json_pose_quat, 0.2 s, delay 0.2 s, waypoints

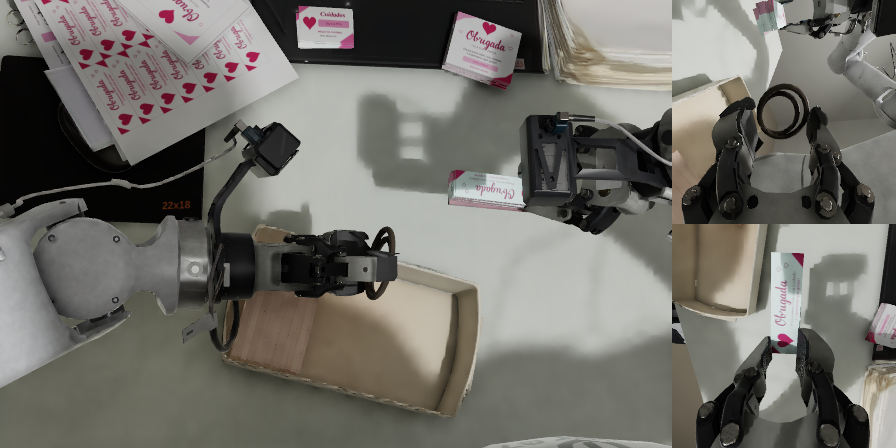R 347 -136 173, 2 47 -88, 100 -6 -1, 25. L 280 26 176, 2 -99 -12, -24 -12 96, 50. Camera 153 188 854, 23 -18 -96, -5 -98 18
{"right": {"position": [0.347, -0.136, 0.173], "rotation": [0.169, -0.708, -0.663, -0.173], "gripper": 0.025}, "left": {"position": [0.280, 0.026, 0.176], "rotation": [0.658, 0.743, -0.084, 0.087], "gripper": 0.050}}

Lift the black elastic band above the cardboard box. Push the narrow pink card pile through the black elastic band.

{"right": {"position": [0.317, -0.145, 0.179], "rotation": [0.176, -0.646, -0.726, -0.155], "gripper": 0.014}, "left": {"position": [0.283, 0.015, 0.177], "rotation": [0.682, 0.722, 0.075, 0.086], "gripper": 0.040}}
